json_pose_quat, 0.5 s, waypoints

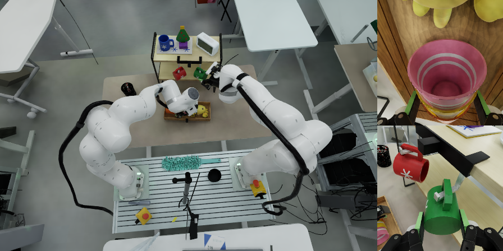R 520 -138 254, 67 59 -45, 73 -64 24, 61. L 410 53 33, 20 32 -93, -98 10 -18, 78. Camera -149 -4 1176, 35 -2 -93, -9 -100 -2
{"right": {"position": [0.520, -0.138, 0.254], "rotation": [0.117, -0.746, -0.408, -0.513], "gripper": 0.061}, "left": {"position": [0.410, 0.053, 0.033], "rotation": [0.186, -0.668, 0.719, 0.051], "gripper": 0.078}}

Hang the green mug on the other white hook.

{"right": {"rotation": [0.117, -0.746, -0.409, -0.512], "gripper": 0.021}, "left": {"position": [0.372, 0.040, 0.088], "rotation": [0.242, -0.726, 0.643, 0.024]}}
